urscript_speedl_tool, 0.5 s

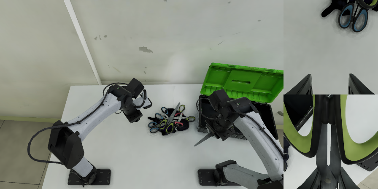R 296 750 258, -1 100 0, 56 0 -83, 20. L -53 777 357, 20 98 8, 52 -4 -85, 42. Camera 918, -2 85 53, 100 3 0

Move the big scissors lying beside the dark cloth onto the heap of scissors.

speedl(in_tool([0.000, 0.000, 0.000, 0.00, 0.00, 0.00]), a=5) # right
rq_move(255) # right
speedl(in_tool([-0.035, -0.022, -0.030, -0.03, 0.05, 0.08]), a=5) # left
rq_move(144) # left
